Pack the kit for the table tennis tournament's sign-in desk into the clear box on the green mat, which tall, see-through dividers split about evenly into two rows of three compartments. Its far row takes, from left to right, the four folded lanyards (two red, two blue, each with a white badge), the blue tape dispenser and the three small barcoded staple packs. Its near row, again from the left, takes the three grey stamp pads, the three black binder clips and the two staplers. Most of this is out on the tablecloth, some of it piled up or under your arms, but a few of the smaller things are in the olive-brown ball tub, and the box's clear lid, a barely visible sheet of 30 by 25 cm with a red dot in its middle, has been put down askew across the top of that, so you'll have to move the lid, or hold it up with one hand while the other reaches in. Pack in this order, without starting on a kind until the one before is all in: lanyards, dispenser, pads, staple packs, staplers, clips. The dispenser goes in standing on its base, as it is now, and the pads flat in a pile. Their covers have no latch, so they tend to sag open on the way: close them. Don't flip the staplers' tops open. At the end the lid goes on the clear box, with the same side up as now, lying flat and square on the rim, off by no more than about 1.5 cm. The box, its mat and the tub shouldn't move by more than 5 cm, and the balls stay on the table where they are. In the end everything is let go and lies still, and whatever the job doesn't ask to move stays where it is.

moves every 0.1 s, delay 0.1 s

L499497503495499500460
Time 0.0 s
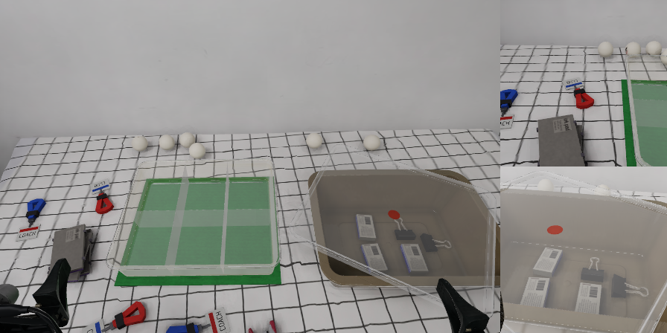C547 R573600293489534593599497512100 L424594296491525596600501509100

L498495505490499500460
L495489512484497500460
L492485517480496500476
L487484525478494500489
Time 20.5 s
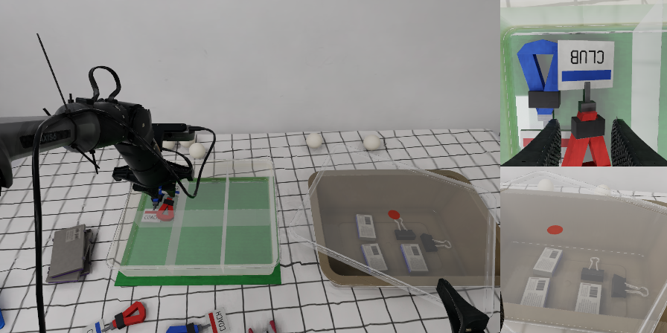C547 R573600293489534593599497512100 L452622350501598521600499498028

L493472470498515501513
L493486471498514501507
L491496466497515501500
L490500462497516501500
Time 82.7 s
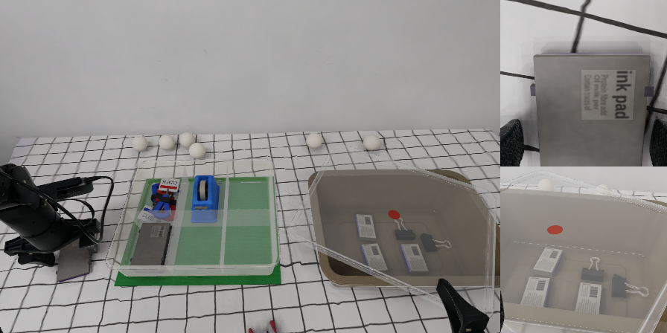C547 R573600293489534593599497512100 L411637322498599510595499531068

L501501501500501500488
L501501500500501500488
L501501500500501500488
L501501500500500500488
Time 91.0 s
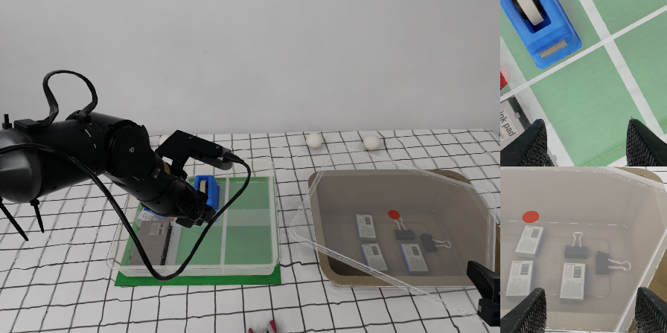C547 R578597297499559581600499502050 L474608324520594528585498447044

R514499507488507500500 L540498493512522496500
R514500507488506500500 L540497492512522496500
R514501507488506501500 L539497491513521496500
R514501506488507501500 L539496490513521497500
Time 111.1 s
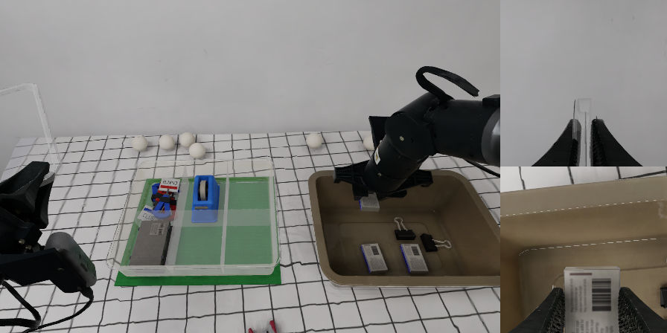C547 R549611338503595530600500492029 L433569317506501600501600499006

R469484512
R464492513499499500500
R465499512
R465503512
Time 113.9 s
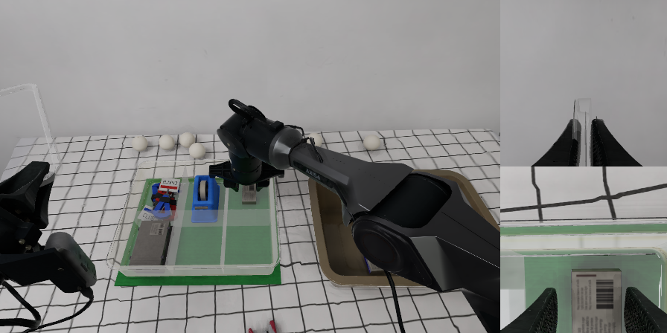C547 R495629359499595530600501499037 L433569317506501600501600499006

R509450496505499503510
R515447492505499503510
R525462484501499500505
R531477478497499497500
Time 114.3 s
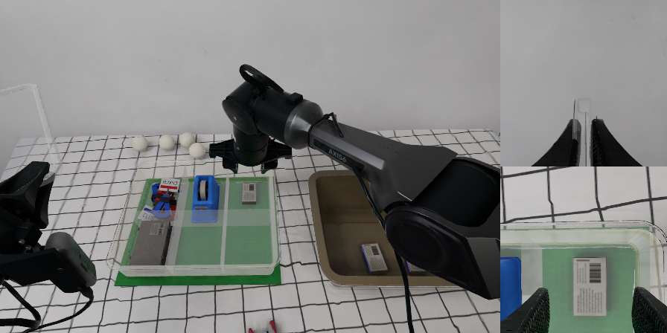C547 R498610356495594535600505501046 L433569317506501600501600499006

R532489479495499496500
R535496478494500496500
R537500476493500496500
R536501477494500496500
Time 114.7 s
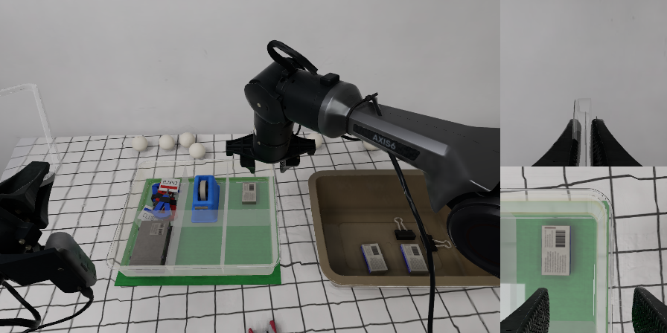C547 R508606348498595530600502502046 L433569317506501600501600499006

R536502477495500497500
R536503476497499498500
R534504478
R533503479499499500500
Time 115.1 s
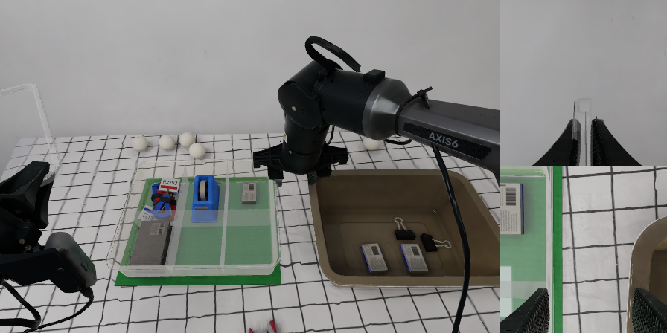C547 R520605339500597525600499503046 L433569317506501600501600499006

R534504478499499501500
R532504479
R533504478499499500500
R534505478498499500500
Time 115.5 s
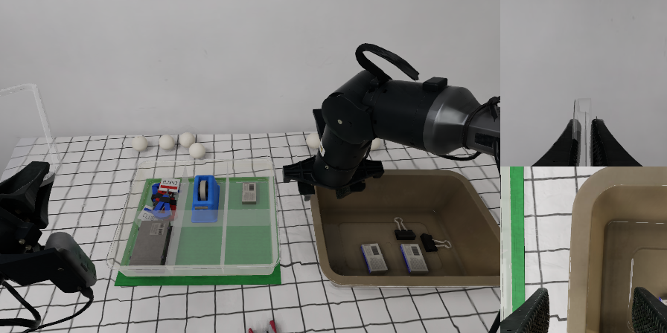C547 R530605332499597523600500504046 L433569317506501600501600499006

R533505479
R533507478
R534509477499499500500
R532509478
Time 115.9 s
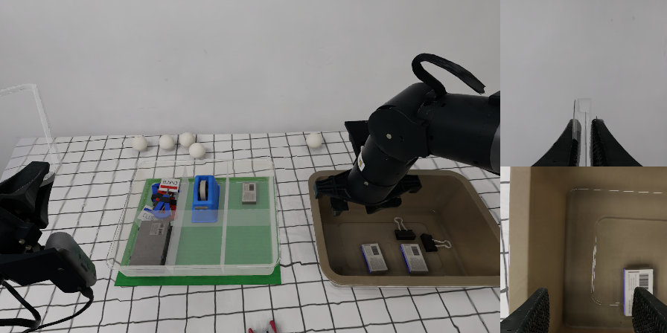C547 R541606323499598522600500505046 L433569317506501600501600499006

R529515480499499500500
R526519482499499500500
R522520485
R518517488499499500500
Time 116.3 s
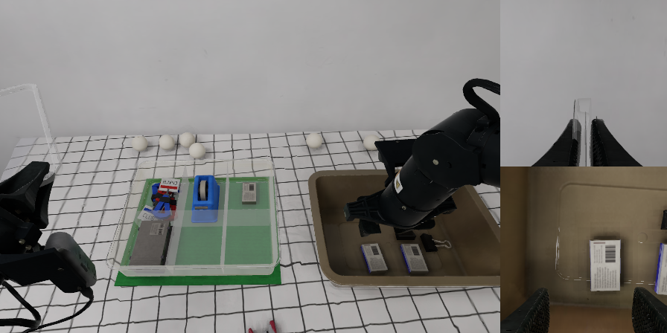C547 R550610316499598520600499507046 L433569317506501600501600499006

R511517494
R506516498
R503516500
R502515500
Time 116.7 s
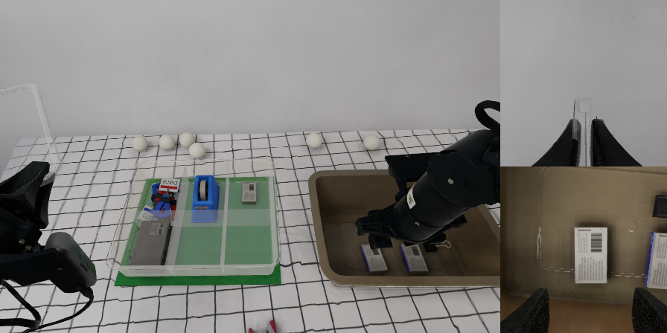C547 R552613315498598520600500508046 L433569317506501600501600499006

R502516500
R503517500
R503517499
R503516499
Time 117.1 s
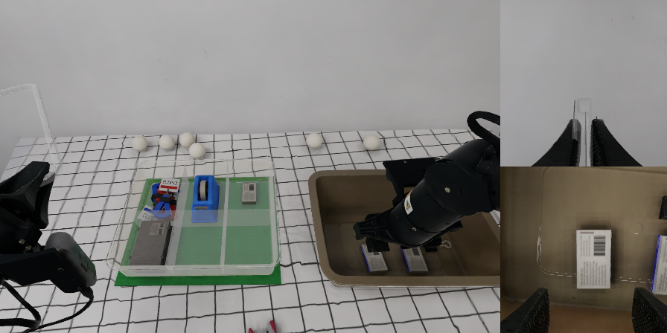C547 R552616315498598521600501508046 L433569317506501600501600499006

R504513499
R504510500
R504508500
R504508500
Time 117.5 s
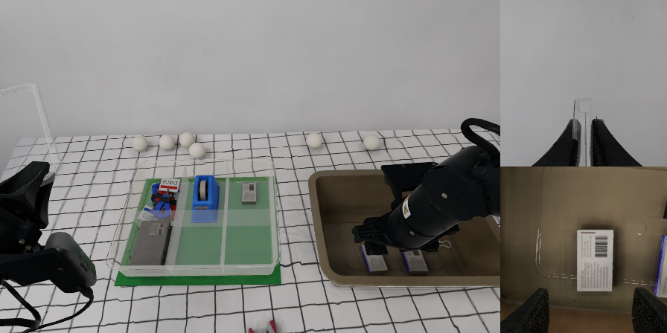C547 R552618315497598521600501509046 L433569317506501600501600498006

R504507500
R504507499
R503506499
R502504499
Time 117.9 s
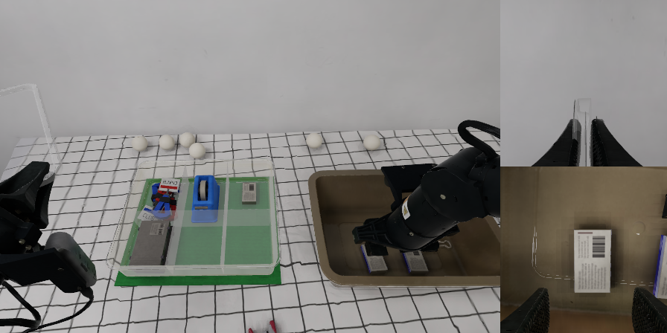C547 R553619315498598520600500508046 L433569317506501600501600498006

R501502500
hold
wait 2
R500508503
R500517506
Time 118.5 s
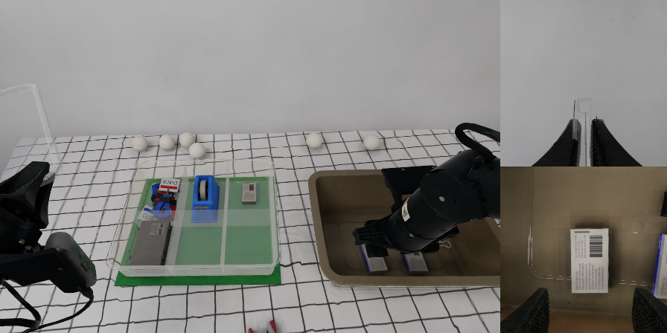C547 R553620315499598520600500508046 L433569317506501600501600498006

R500525507
R500529506
R499527504
R499523503
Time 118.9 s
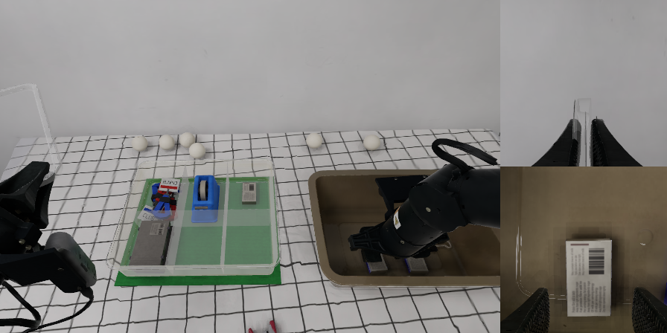C547 R553629317499598519600500508046 L433569317506501600501600498006

R499517502
R500513501
R500507500500500501494
R500503500500500501494
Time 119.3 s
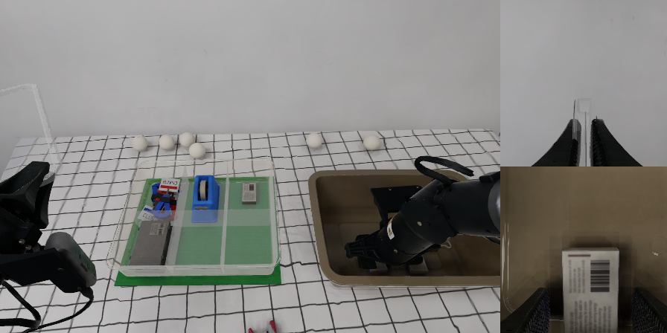C547 R553634317499598520600500507044 L433569317506501600501600498006

R500500500500500500488
R499500500500500500488
R499500499500500500488
R499500499500500500488
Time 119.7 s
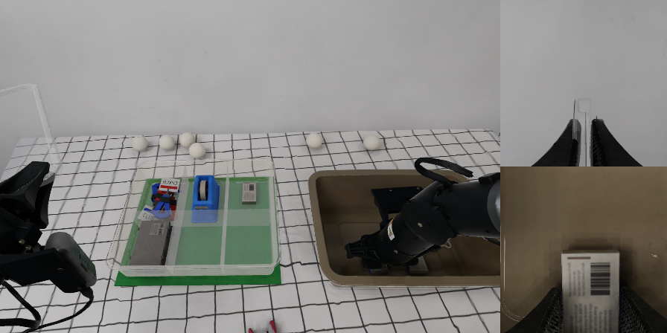C547 R553634317499598520600500507030 L433569317506501600501600498006

R499500499500500500488
R499500500500500500494
R499500500500500500494
R500492500500500500494
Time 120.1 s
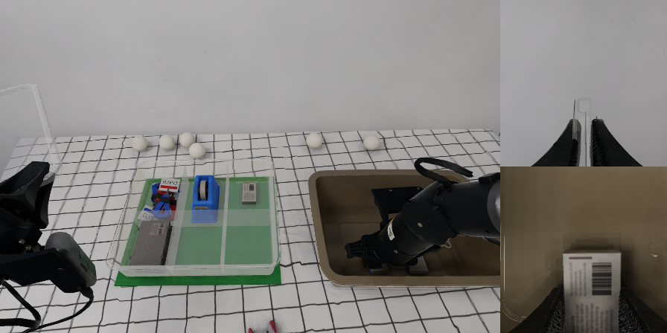C547 R553634317499598520600500507029 L433569317506501600501600498006

R500483500500500500504
R500466499499499500500
R499451501500498500500
R491442505500494501500
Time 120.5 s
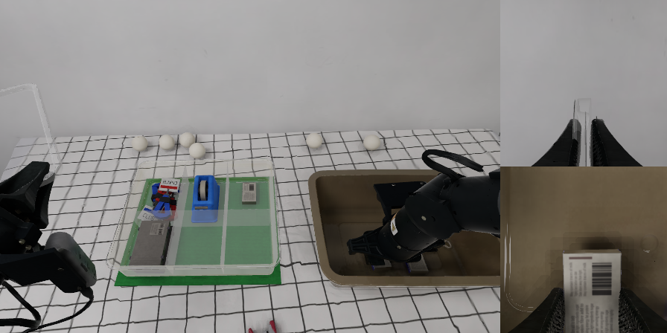C547 R553627317499598520600500507029 L433569317506501600501600498006

R484440509500492501500
R486458507500493500500
R491476503500496500500
R497490499
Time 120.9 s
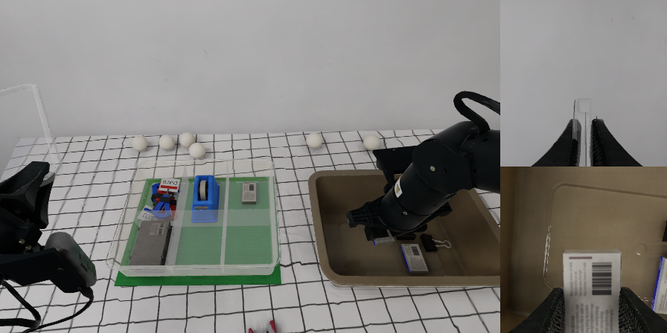C547 R550614320498598519599499513029 L433569317506501600501600498006

R498494499
R498494500
R498494501
R498494501
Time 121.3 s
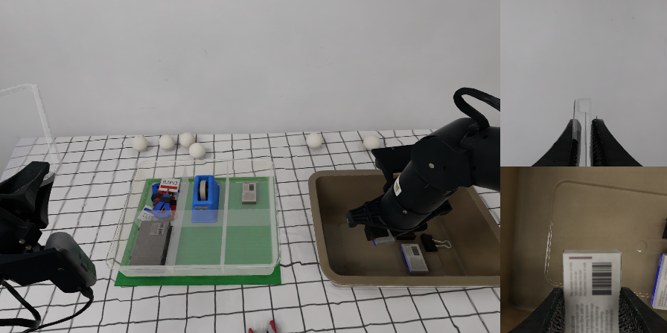C547 R550613319498598518599499513029 L433569317506501600501600498006

R498495501
R499497500
hold
hold
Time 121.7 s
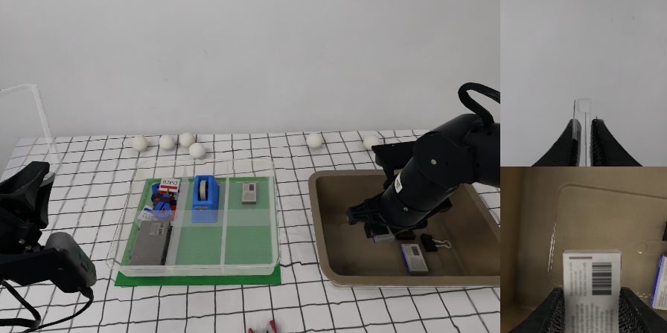C547 R550612320498598519599500514029 L433569317506501600501600498006

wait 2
R492493505500498500500
R484484510500496500500
R474484517500494500500
R468490520499493500500
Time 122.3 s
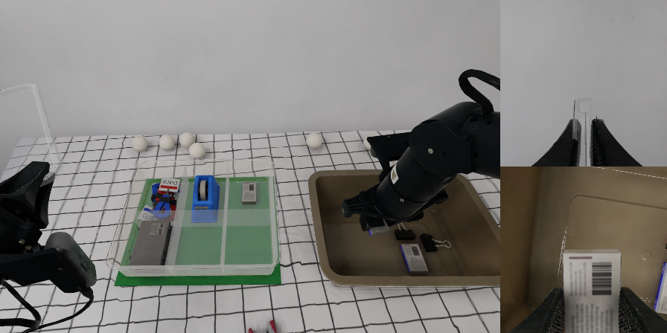C547 R545607323496598520598500517029 L433569317506501600501600498006

R470497518498494499500
R469501519498494499500
R468502520498494499500
R468503520498494499500
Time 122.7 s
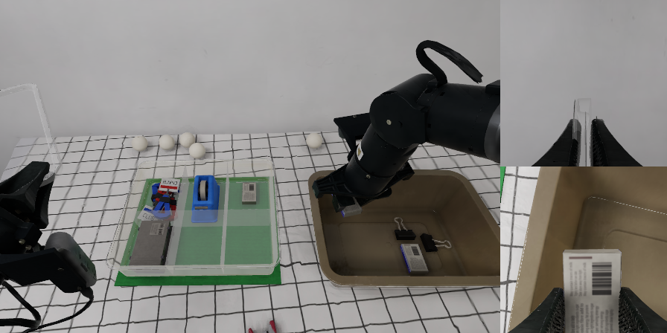C547 R534605330495598520597500525029 L433569317506501600501600498006

R467503520499494499500
R466504521499494499500
R468504520499494499500
R467504521500494500500
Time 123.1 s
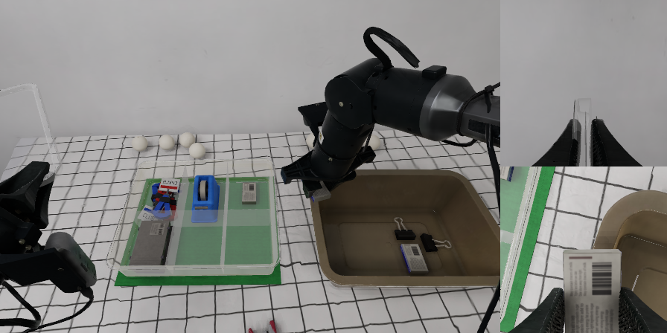C547 R523605338493598519595500531029 L433569317506501600501600498006

R466505521500494500500
R468505520500494500500
R467507521502494501500
R466508521503493502500
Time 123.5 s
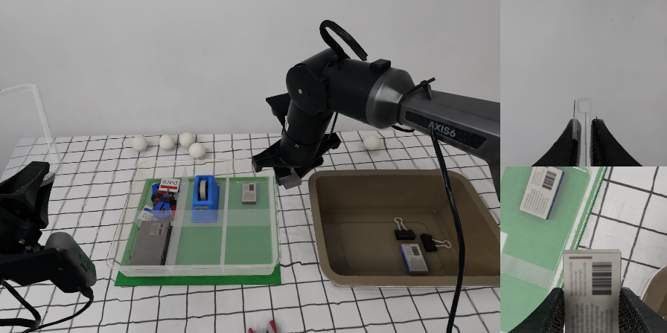C547 R511605345491597520593501538029 L433569317506501600501600498006

R467509521504494502500
R468515521503494502500
R468520521502493501500
R472522519501494500500
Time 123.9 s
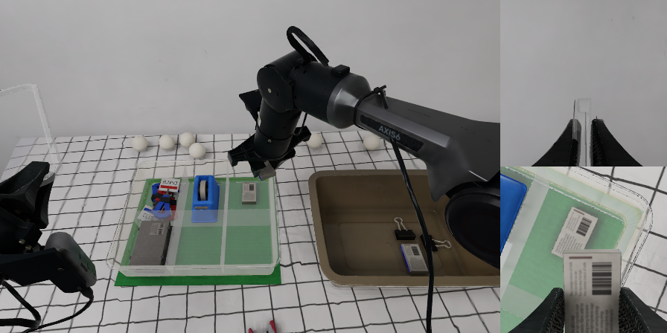C547 R500608352486596524589502545029 L433569317506501600501600498006

R480531512499495499500
R487540507497495497500
R493539505497496497500
R495539504497498497500
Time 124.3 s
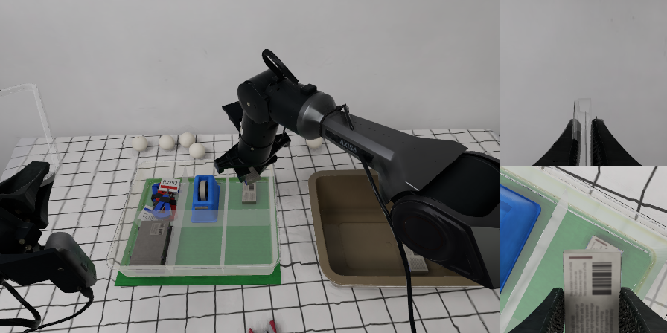C547 R495619355487597521587501550029 L433569317506501600501600498006

R497538503497499497500
R497530503498500498500
R498524503498500498500
R498514503499500499514
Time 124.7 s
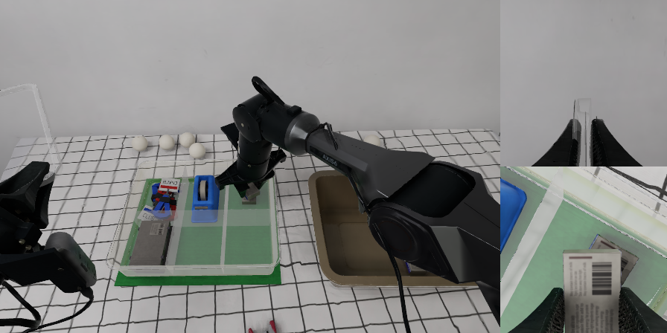C547 R495629355490598517586500550029 L433569317506501600501600498006

R498508503500500500508
R500495501501500501500
R500485500502500502500
R501469500505500504500
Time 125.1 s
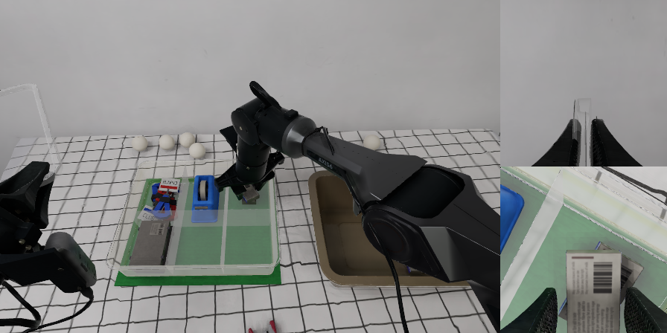C547 R494629356490598517586500550038 L433569317506501600501600498006

R501454500507501505500
R511450495505504505510
R522452489503508503510
R533468484499509500505
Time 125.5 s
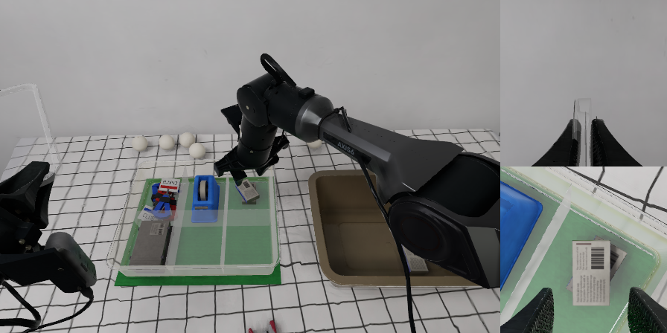C547 R496612354485596523587502549046 L433569317506501600501600498006

R539482482497510498500
R541492484496509497500
R542498484495509496500
R542500483496509496500
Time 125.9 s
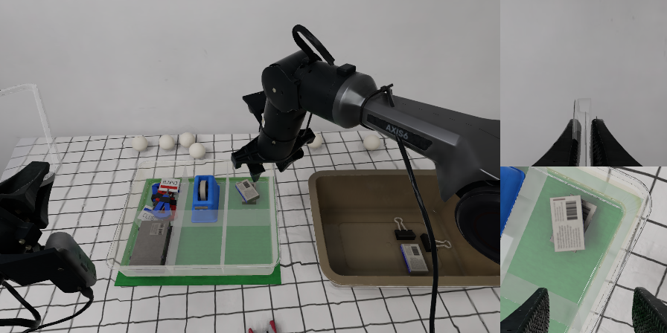C547 R507606347489597520591502542046 L433569317506501600501600498006

R541501484496509496500
R541502484498509497500
R542502484499509498500
R539502485500509499500
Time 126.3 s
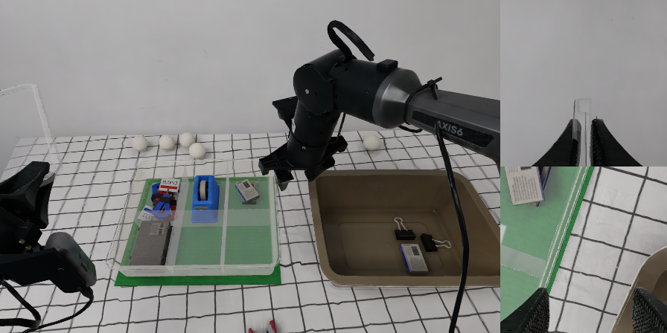C547 R520606340494598516594501534046 L433569317506501600501600498006

R539502486501509500500
R540502486502509500500
R538503486502508500500
R539503486501508500500
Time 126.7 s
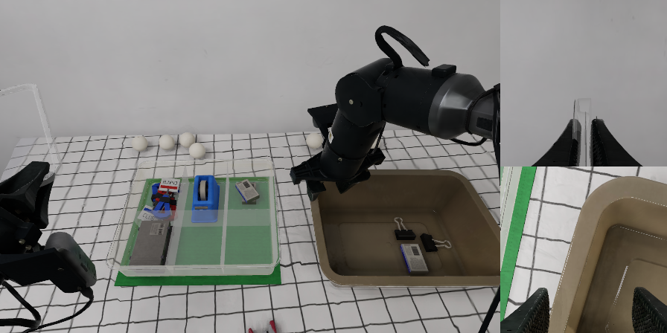C547 R532606334495598517597501526046 L433569317506501600501600498006

R540503485501508500500
R539502486501508499500
R538503484501508500500
R539503483501508500500
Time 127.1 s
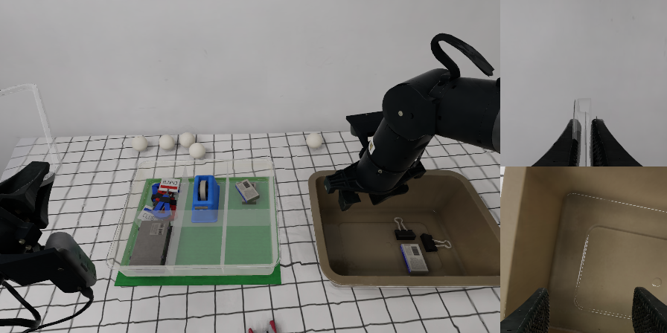C547 R544605328496598517598501517046 L433569317506501600501600498006

R538504484502507500500
R538506484501507499500
R539508483501507499500
R537508484501507500500
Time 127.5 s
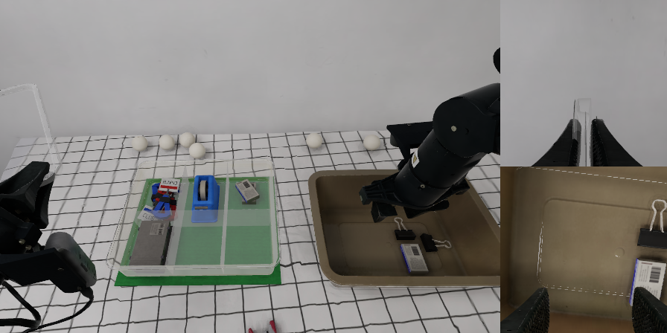C547 R557606321498598518600500509046 L433569317506501600501600498006

R535513485501507500500
R530517487501506500500
R525519489501506500500
R520517492501505500500
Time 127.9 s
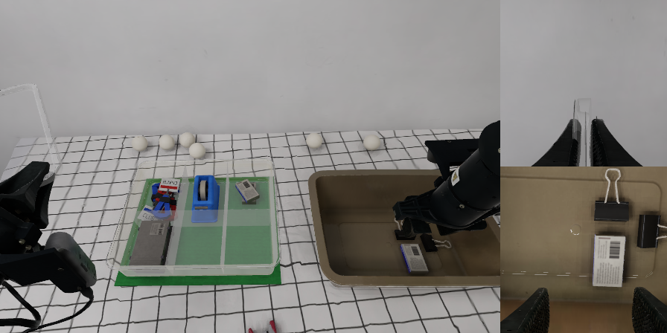C547 R567610316500598518600500502046 L433569317506501600501600498006

R513516496501503500500
R507516499
R503515500
R502514501
